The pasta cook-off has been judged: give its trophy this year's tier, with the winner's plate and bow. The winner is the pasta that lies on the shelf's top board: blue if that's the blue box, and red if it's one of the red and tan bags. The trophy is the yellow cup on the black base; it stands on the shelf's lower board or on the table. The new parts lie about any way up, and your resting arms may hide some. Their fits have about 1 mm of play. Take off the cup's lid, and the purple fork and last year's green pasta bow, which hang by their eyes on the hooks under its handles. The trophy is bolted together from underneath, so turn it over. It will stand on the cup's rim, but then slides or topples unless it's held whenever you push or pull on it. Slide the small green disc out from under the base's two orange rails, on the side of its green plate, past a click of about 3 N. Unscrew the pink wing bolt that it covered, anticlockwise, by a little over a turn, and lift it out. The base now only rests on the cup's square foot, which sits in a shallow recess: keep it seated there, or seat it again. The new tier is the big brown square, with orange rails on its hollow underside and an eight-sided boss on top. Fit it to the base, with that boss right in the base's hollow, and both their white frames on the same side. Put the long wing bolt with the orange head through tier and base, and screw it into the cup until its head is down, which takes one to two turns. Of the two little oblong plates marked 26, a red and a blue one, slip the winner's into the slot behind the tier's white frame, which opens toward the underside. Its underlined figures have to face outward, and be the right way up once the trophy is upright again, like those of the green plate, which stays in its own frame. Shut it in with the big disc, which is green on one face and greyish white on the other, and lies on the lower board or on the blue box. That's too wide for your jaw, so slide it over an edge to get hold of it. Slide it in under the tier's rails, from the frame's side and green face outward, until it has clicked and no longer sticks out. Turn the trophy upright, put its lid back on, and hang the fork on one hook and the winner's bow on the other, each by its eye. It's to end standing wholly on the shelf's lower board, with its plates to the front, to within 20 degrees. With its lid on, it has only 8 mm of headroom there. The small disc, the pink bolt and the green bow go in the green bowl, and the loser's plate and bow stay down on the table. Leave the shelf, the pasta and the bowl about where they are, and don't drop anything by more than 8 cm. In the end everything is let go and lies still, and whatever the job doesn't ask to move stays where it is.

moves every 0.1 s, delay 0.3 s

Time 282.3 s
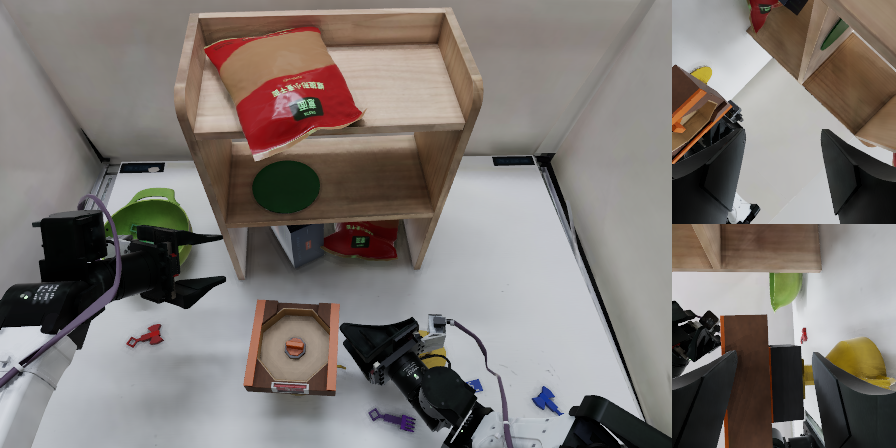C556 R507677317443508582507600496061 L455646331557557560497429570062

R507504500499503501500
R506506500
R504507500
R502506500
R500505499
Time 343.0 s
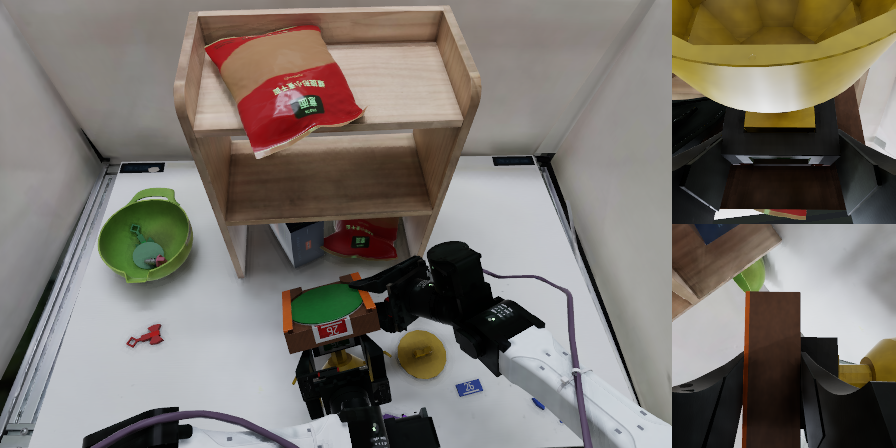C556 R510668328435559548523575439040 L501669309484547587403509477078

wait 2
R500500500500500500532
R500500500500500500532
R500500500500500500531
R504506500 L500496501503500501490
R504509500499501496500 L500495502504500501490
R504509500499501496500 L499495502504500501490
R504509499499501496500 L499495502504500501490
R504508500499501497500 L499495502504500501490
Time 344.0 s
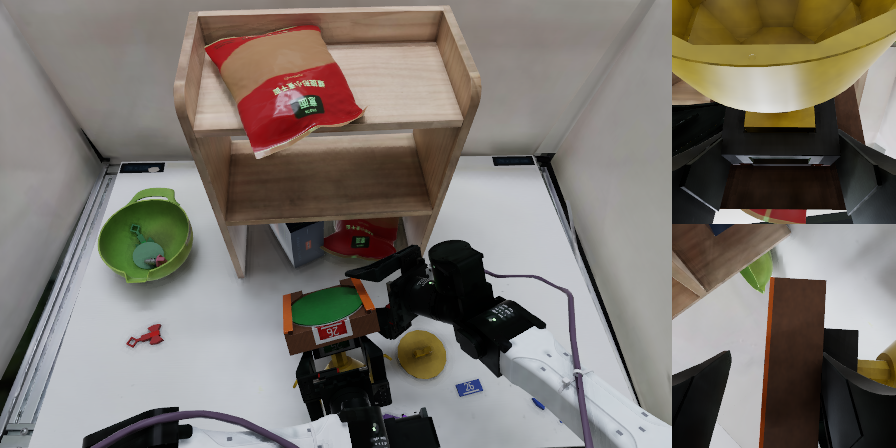C556 R509665328433556548521577440071 L501671309484550585403509477078

R504508500499501497500 L500495502504500501490
R512500493499501497500 L499495502504500501490
R519492485499500497500 L499495501504500501490
R527486479499499497500 L499497501503500501490
R532482478500499497500 L499498501
R532492480500495494500 L484495500501497492490
R528502482501491491500 L470491500502493482490
R525510486502487488500 L456487499503489468490
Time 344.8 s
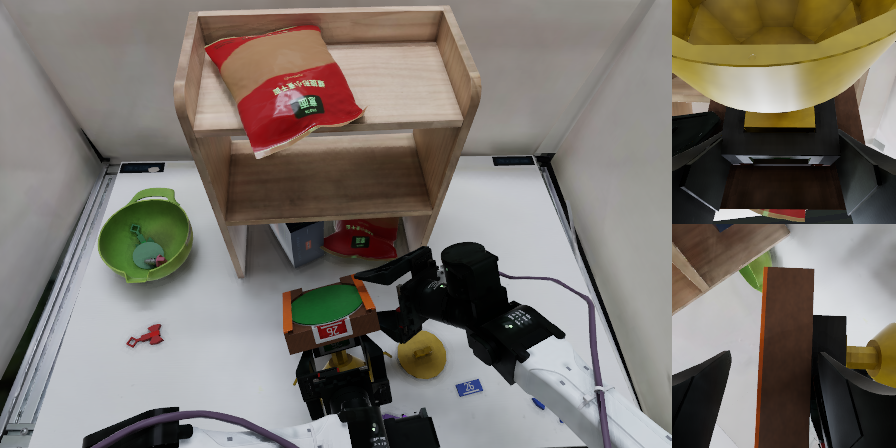C556 R516660325435556551522578442071 L501670309484547587403510477078

R523510489505484487500 L450479501504485454490
R524508490508480485500 L454480504505482444490
R525508490511476483500 L461487504505480439490
R530514489514470479500 L473497505504480438490
R533521487515464476500 L481503505503481437490
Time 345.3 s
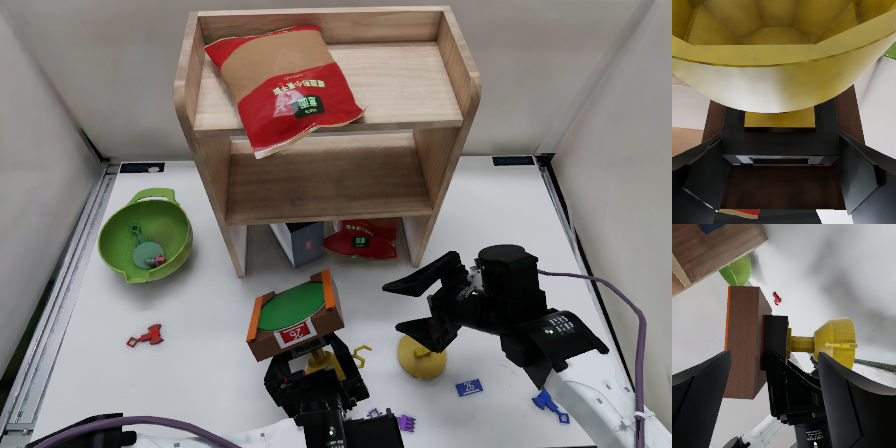C556 R527662321438563548538576448071 L485666308488546588413538468078

R537526485517457473500 L490507506503482435490
R539529483518452472500 L496509507503483433490
R537528483520447472500 L505511507504484431490
R536527484520444474500 L512513508504484430490
R532526486520442476500 L520515509504485430490
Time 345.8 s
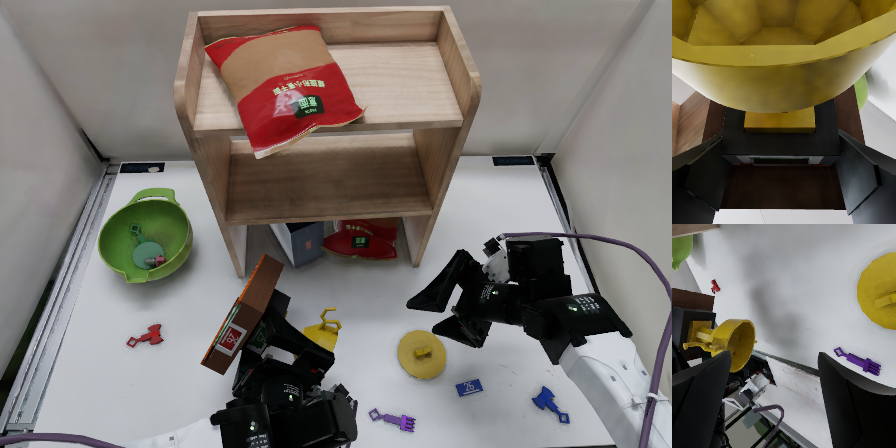C556 R540669319443572539572567482071 L471664310493541591462583460078

R529525488519441479500 L526515511505485429490
R524524490519440482500 L533516512506485428490
R520523492518440484500 L539517513507485427490
R515523496518440487500 L546519514507485428490
R510523498517439489500 L548520515508485430490
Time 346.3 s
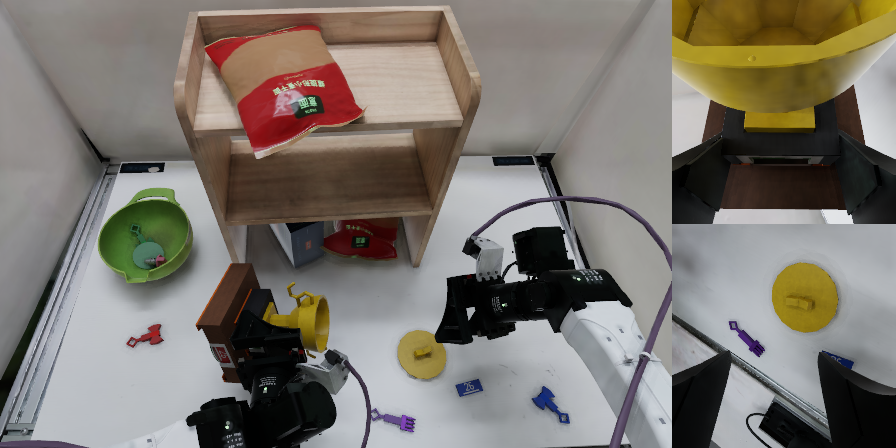C556 R551678316446581523581542541071 L470670312496535594524591467078

R501523499517438492500 L551518515508485433490
R494523499516438494500 L554516516509486435490
R484522499515441497500 L558515516509487438490
R478522499513445499500 L563513515509489441490
R474521499510453501500 L563506514508491447490
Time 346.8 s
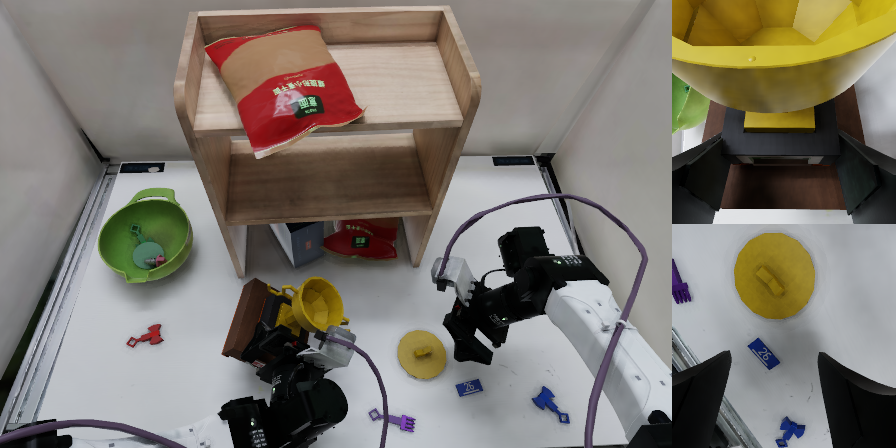C556 R555687316450586503531514594071 L480683315495527596582556488078

R472520499507460503500 L564501513507495453490
R481514499504474503500 L552495509504500463490
R489508499501486502500 L540490506503502472490
R496503499499494502500 L530487504502503479490
R498502497498498501500 L527486504502504483490
